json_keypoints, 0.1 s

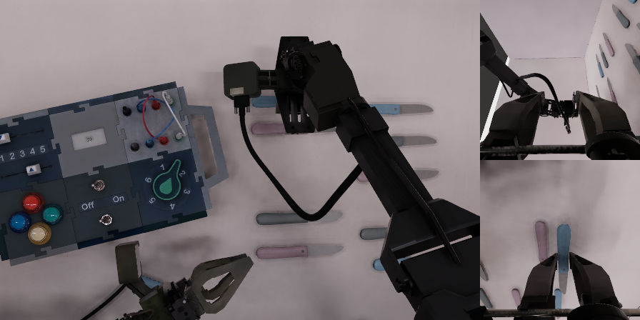R 470 -177 42, -3 -1 -100, 100 0 -3, 19. L 217 -76 194, 51 -86 1, 0 -1 -100, 44. Camera 301 -4 844, 8 -11 -99, -4 -99 11
{"right": {"points": [473.3, -176.8, 162.0, 450.6, -177.5, 42.6, 489.8, -177.5, 41.6]}, "left": {"points": [155.9, 27.4, 192.8, 216.7, -76.3, 161.5, 216.8, -75.7, 225.6]}}

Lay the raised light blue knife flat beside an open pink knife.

{"right": {"points": [480.7, -178.6, 158.0, 470.8, -178.3, 38.0, 490.8, -178.5, 38.0]}, "left": {"points": [156.0, 27.5, 192.7, 216.8, -76.2, 161.5, 216.9, -75.6, 225.6]}}
